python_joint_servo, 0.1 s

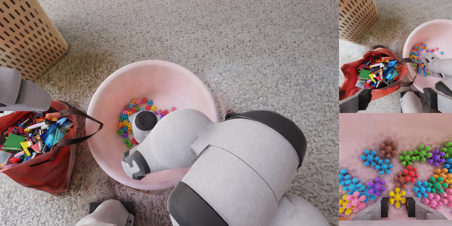R joints 28 27 15 -145 10 173 -42, 312 95 17, -7 13 -99, 88 48 0, 25. L joints 7 -39 9 -139 7 101 58, 330 341 442, -1 2 -100, -1 -100 -2, 77. Camera 190 -10 871, 27 -1 -96, -2 -100 0
right.servo_j([0.497, 0.478, 0.270, -2.523, 0.181, 3.019, -0.726])
right.gripper.move(0.025)
left.servo_j([0.116, -0.682, 0.151, -2.432, 0.118, 1.756, 1.013])
left.gripper.move(0.077)

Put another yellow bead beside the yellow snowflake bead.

right.servo_j([0.489, 0.452, 0.278, -2.541, 0.191, 3.011, -0.724])
right.gripper.move(0.019)
